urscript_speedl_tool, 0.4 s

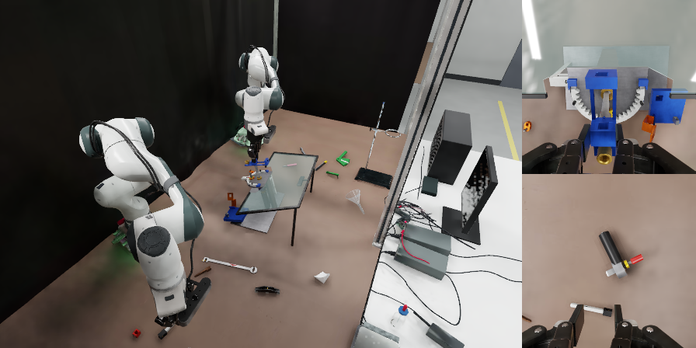R -234 842 448, -1 100 6, -45 5 -89, 36. L -29 814 1227, 0 100 0, -34 0 -94, 30. Camera 1122, 0 60 80, 100 0 0

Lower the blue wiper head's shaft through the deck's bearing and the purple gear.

speedl(in_tool([0.000, 0.000, 0.000, 0.00, 0.00, 0.00]), a=5) # right
rq_move(153) # right
speedl(in_tool([0.006, 0.000, 0.026, 0.00, 0.00, 0.00]), a=5) # left
rq_move(255) # left
